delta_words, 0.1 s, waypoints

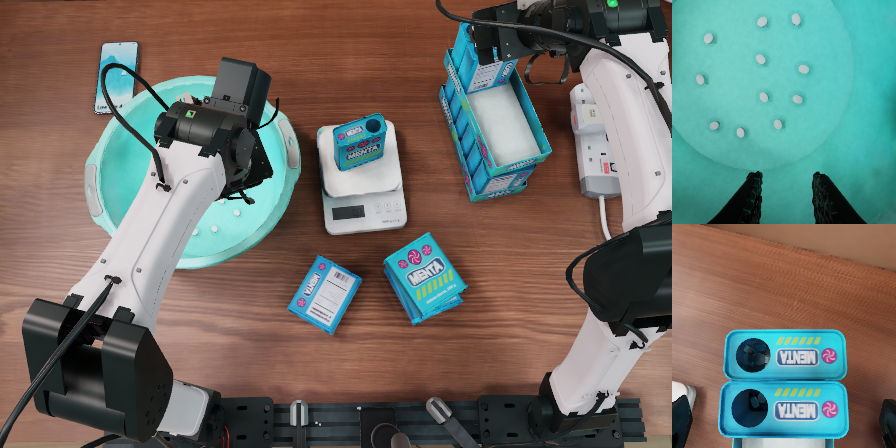R 222 663 491, -18 80 57, 96 1 28, 88. L -162 746 310, -17 95 25, 92 6 40, 23. Camera 903, -2 95 30, 100 2 0

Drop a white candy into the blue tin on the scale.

R right 0 tipaway 0 open 1 L left 11 down 55 near 4 tipnear 9 ccw 3 tipright 8 close 1
